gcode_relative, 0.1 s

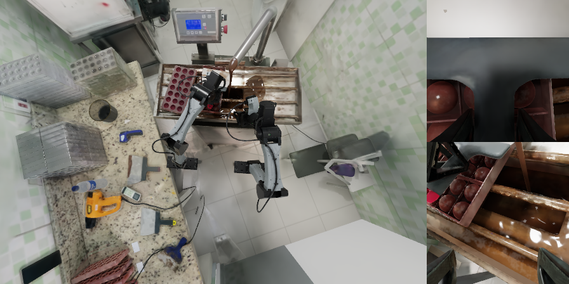R 288 -112 307, 53 53 -66, 44 -84 -32, 64. L 389 41 260, 40 -7 -91, -12 -99 2, 34. Camera 36 -21 1075, 11 5 -99, 7 -100 -4

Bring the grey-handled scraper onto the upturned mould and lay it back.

T1 G91 G1 X0.0 Y0.0 Z0.0 A0.0 B0.0 C0.0 S63.8
T2 G91 G1 X0.1 Y0.1 Z-2.6 A0.1 B1.0 C-0.1 S28.2
